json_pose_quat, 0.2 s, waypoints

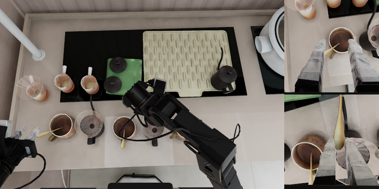R 329 -40 134, 33 3 -94, -22 -97 -11, 17. L 239 323 223, 74 -6 -67, -8 -100 0, 33. Camera 154 -1 853, 30 -1 -95, 0 -100 1
{"right": {"position": [0.329, -0.040, 0.134], "rotation": [0.034, -0.978, 0.120, -0.165], "gripper": 0.017}, "left": {"position": [0.239, 0.323, 0.223], "rotation": [0.017, 0.912, -0.038, 0.407], "gripper": 0.033}}

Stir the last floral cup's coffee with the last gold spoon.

{"right": {"position": [0.313, -0.059, 0.152], "rotation": [0.068, -0.978, 0.168, -0.105], "gripper": 0.000}, "left": {"gripper": 0.034}}
